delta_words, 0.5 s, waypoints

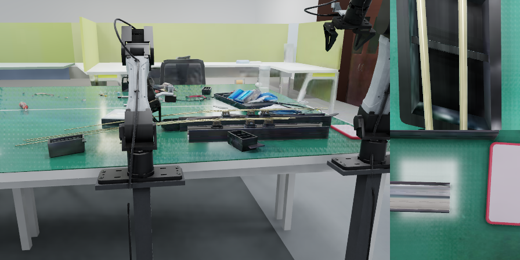R 483 25 1110, -6 88 47, 99 -1 14, 98. L -140 308 1221, 36 93 4, 11 0 -99, 26. Camera 344, 0 27 96, 100 0 0

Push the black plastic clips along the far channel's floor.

R right 0 tipaway 0 open 1 L right 73 up 4 away 8 ccw 1 close 1
